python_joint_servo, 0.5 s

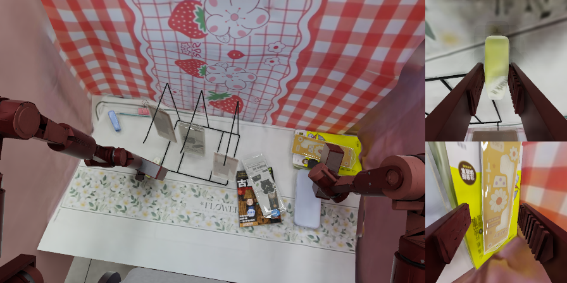R joints 37 93 -72 -106 42 33 57, 551 -362 82, 64 -6 -76, 76 -7 65, 47. L joints 146 -89 -94 -106 -7 2 23, 450 234 33, 25 -7 -96, 28 96 0, 24. Camera 85 -44 1146, 41 6 -91, 14 -99 0
right.servo_j([0.639, 1.623, -1.258, -1.849, 0.736, 0.577, 0.988])
right.gripper.move(0.047)
left.servo_j([2.543, -1.549, -1.644, -1.857, -0.124, 0.041, 0.404])
left.gripper.move(0.024)

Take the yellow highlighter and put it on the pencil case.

right.gripper.move(0.048)
left.servo_j([2.505, -1.551, -1.643, -1.873, -0.127, 0.023, 0.402])
left.gripper.move(0.018)
